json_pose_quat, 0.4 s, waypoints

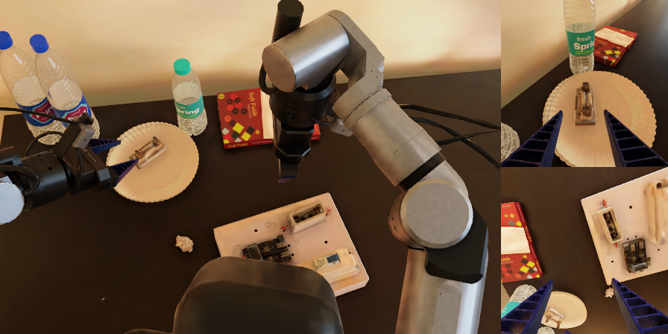R 442 -22 175, 0 3 -100, -98 -17 0, 79. L 471 288 83, 70 -57 -44, -63 -77 0, 57. Camera -41 -34 994, 49 7 -87, 14 -99 0
{"right": {"position": [0.442, -0.022, 0.175], "rotation": [0.012, -0.766, 0.643, 0.010], "gripper": 0.079}, "left": {"position": [0.471, 0.288, 0.083], "rotation": [0.177, 0.798, -0.285, 0.501], "gripper": 0.057}}

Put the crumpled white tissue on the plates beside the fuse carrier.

{"right": {"position": [0.442, -0.022, 0.174], "rotation": [0.011, -0.766, 0.642, 0.010], "gripper": 0.080}, "left": {"position": [0.365, 0.184, 0.065], "rotation": [0.214, 0.775, -0.465, 0.371], "gripper": 0.058}}
